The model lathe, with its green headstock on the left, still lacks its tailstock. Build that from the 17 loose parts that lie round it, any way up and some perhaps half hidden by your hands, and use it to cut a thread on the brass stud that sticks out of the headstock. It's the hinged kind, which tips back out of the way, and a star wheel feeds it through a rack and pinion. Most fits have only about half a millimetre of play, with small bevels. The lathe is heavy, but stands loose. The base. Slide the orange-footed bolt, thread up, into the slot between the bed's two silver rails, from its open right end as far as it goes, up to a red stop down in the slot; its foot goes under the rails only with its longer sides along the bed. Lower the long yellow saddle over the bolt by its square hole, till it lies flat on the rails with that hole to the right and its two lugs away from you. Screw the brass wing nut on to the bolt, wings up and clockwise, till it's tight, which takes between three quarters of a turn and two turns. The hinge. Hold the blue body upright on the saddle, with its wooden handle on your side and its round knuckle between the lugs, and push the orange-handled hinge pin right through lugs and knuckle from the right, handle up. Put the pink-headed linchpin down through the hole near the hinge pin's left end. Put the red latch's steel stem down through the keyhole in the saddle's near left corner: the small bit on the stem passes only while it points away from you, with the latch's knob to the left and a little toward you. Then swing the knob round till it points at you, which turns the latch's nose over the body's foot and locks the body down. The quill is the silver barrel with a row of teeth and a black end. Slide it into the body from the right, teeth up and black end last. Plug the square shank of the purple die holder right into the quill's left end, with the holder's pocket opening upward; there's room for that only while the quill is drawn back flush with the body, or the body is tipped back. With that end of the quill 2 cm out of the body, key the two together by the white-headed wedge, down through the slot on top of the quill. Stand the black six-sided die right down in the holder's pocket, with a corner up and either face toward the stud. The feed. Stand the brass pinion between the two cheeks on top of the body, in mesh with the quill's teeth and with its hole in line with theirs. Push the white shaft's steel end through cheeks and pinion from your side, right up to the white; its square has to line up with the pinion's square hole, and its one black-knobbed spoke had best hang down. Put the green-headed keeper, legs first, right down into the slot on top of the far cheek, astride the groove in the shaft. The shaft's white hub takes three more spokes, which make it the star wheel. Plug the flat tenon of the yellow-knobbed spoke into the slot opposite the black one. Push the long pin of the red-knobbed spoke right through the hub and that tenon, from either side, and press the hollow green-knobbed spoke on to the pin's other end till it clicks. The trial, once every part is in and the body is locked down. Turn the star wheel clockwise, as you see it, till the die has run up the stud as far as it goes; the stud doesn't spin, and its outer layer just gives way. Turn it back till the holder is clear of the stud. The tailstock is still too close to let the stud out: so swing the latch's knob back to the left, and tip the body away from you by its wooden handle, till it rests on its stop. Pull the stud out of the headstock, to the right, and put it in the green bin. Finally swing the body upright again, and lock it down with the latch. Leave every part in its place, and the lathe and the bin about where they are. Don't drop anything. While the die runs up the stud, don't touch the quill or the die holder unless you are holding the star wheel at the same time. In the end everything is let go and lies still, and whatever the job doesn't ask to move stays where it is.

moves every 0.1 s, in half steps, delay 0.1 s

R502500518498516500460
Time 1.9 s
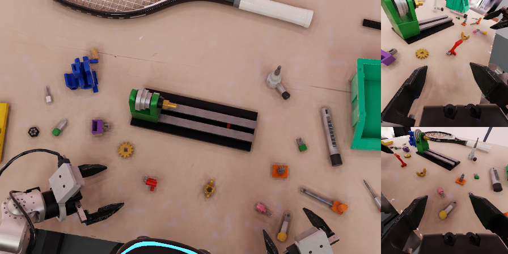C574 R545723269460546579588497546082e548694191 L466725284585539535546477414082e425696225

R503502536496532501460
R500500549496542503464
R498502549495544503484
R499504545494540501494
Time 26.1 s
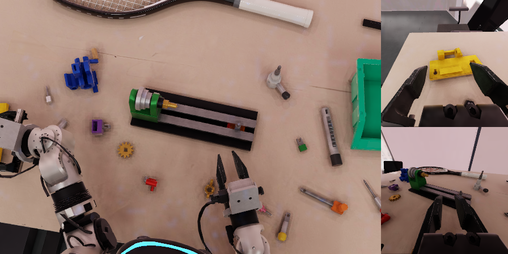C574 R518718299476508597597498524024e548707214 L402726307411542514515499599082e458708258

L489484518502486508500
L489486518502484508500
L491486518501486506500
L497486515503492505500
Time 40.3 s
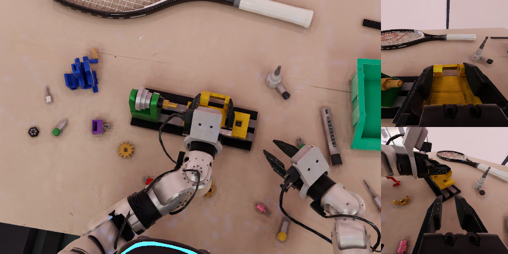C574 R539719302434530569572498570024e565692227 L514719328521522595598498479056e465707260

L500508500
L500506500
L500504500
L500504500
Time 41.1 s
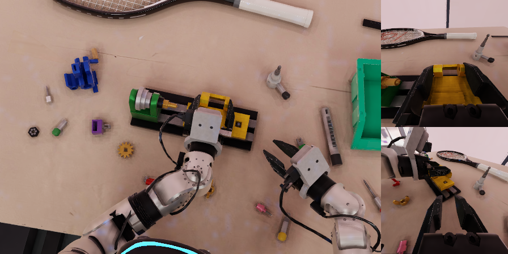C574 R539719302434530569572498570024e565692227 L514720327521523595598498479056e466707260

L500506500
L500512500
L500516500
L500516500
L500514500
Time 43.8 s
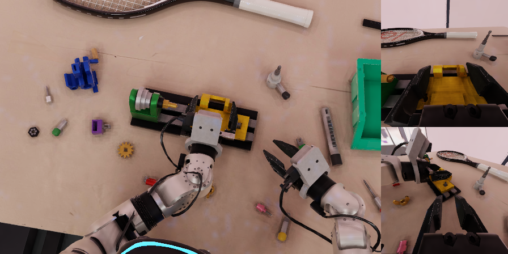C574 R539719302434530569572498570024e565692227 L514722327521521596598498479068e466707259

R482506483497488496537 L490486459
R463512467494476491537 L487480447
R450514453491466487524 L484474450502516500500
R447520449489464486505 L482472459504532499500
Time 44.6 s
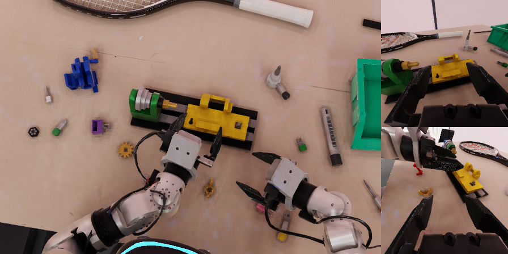C574 R526722291421542545548498587060e567690227 L508717314543520588590500456068e448708254

R466514464494476491500 L485480478501528496500
R473514469494480491500 L486480482501524494500
R476512472494482491500 L485482485499522494500
R476510472494482491500 L477486488500520498500
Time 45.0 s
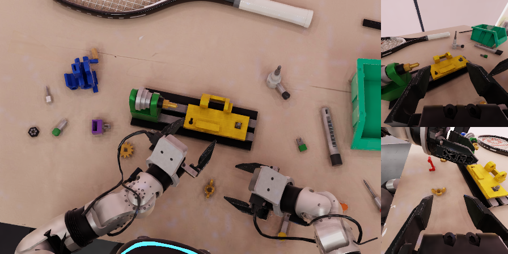C574 R520724285418548530534499594060e567690228 L505714309562520576578499437068e438704254

R479510476495484493500 L486484491501516496500
R487508484495490495500 L486486493501514496500
R494504491 L484488493502514498500
R497502495 L482488493502514498500
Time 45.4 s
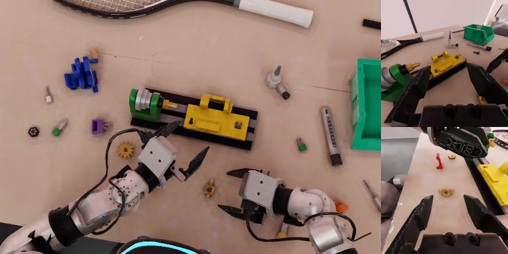C574 R517725283417551524528500596060e567689229 L504713307569520569571498429068e433701253

L482486493502514498500
L483486495502514498500
L485488497502510498500
L488492502
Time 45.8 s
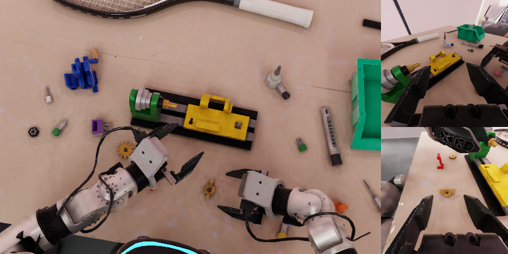C574 R517725282417551523527500596060e567689229 L502712304577519561562499422068e429698253

L491494504
L489496508
L489496508
L489496508
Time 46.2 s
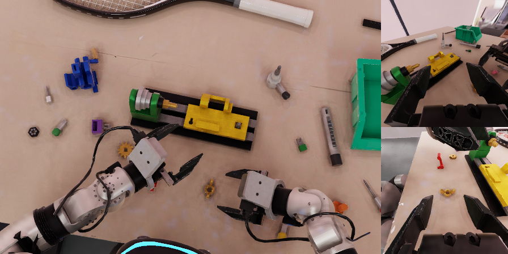C574 R517725282417551523527500596060e567689229 L502711304578519560561498421068e428698253

L489498508
L493498505
L495498503
L496500503
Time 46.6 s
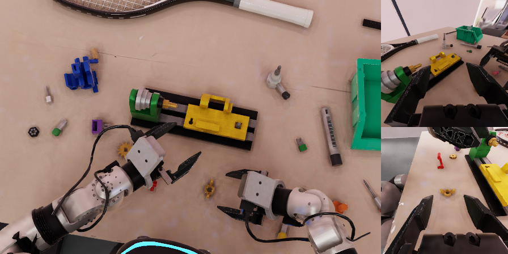C574 R517726282417551523527500596060e567689229 L501711305577518561562498422068e428698252

hold
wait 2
R489510504504500501500
R477518507506500501500
R479516508
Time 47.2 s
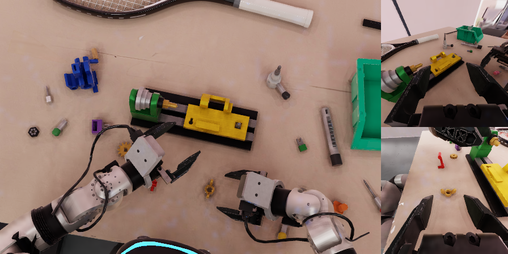C574 R516726282417551523526500596060e567690229 L501711305577518561563498422068e428697252

R483518507504502501500
R481516508
R477514509507500503500
R485512505
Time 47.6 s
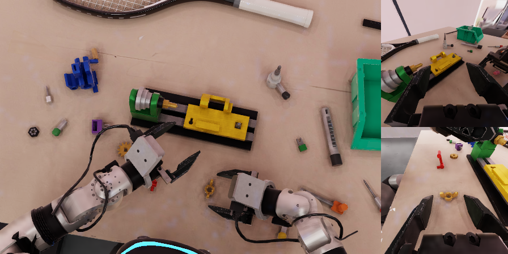C574 R512730283417550525527497596060e564693230 L500711305577518561563498422068e428697252

R487508507
R487508507
R487506507504500501500
R487508507
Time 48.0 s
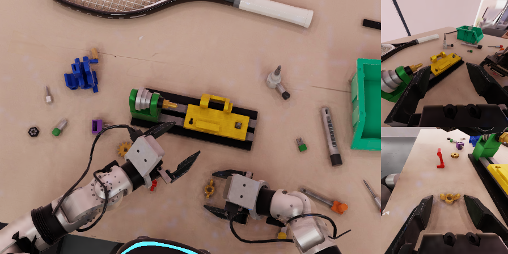C574 R511731283417550525527496596060e563694231 L501711305577518561563498422068e428697252

R487508507
R487508505504500501500
R491502506
R495498505
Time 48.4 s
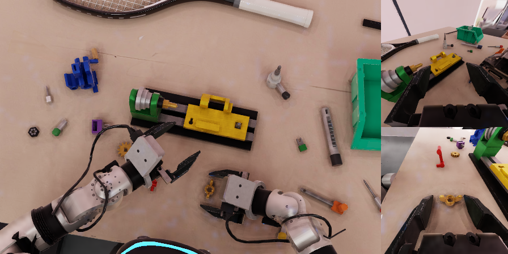C574 R509733284417549526527494596060e562696231 L501711305577518561563498422068e428697252

R496498503500500502460
R495498503500500502460
R495498503500500502460
R496498503500500500463
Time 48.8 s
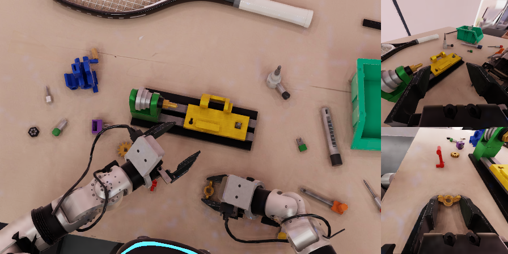C574 R509733284417549526527494596038e562696231 L501711305577518561563498422068e428697252

R498498502500500500463
R498498502500500500463
hold
hold
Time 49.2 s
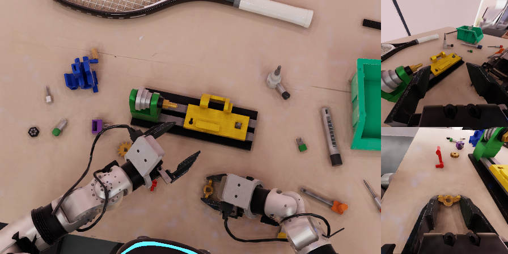C574 R509733284417549526527494596038e562696232 L501711305577518561563498422068e427696253

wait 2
R500488500 L490490502500514500500
R502478500 L481480506500530500500
R506458499 L471472510498540500500
R508444500 L471468510498542498500
R518446527500506502490 L471470510498540498500
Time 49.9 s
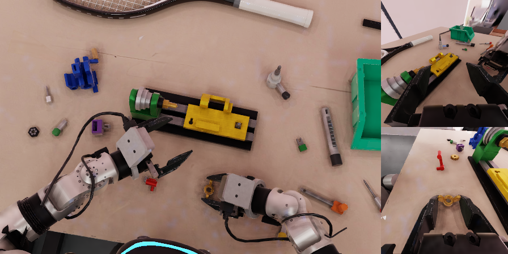C574 R509729284417550526526494596038e563694232 L497708305586520546548499412068e425692255

R525456554501512504490 L469472510500538498500
R524474550501512504490 L477480509500526498500
R529484553498514502490 L477482509500522500500
R533486563498514502490 L479480508498524500500
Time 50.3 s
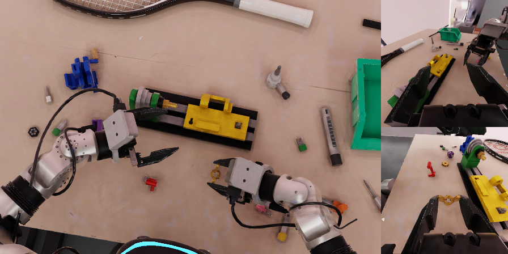C574 R512723291418549530531493595038e564692236 L493704306595519525526498403068e424687259

R535482574500516502490 L476478511500524502500
R540486576499518504490 L482486510500514500500
R539486572499518504490 L487494507
R536486566501516504490 L493496505
